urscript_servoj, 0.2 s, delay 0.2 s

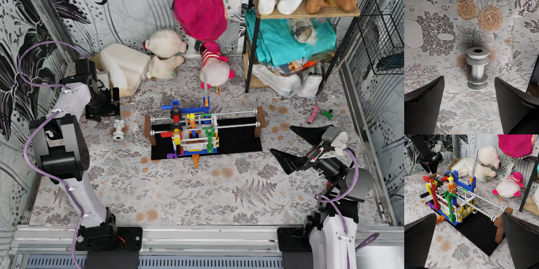R joints -17 27 11 39 -62 21, 216 -206 260, 66 73 18, 74 -67 0, 89. L joints 8 111 85 -44 6 3, 408 354 84, 36 -2 -93, 7 -100 5, 68. Camera -157 -10 963, 49 3 -87, 1 -100 -3
servoj([-0.2896, 0.4666, 0.1887, 0.6731, -1.0817, 0.3639]) # right
rq_move(3) # right
servoj([0.1377, 1.9430, 1.4773, -0.7627, 0.0967, 0.0471]) # left
rq_move(63) # left

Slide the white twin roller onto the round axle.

rq_move(1) # right
servoj([0.0735, 2.0434, 1.5405, -0.8163, 0.0201, -0.0173]) # left
rq_move(56) # left
